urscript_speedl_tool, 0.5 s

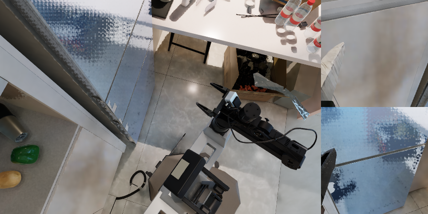R 184 794 309, -81 3 59, 59 1 81, 101. L -191 796 -203, -76 4 65, 65 0 76, 101. Camera 808, 0 95 31, 100 0 0

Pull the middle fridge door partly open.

speedl(in_tool([0.000, 0.000, 0.000, 0.00, 0.00, 0.00]), a=5) # right
rq_move(0) # right
speedl(in_tool([0.094, 0.073, 0.067, -0.44, -0.10, 0.06]), a=5) # left
rq_move(41) # left
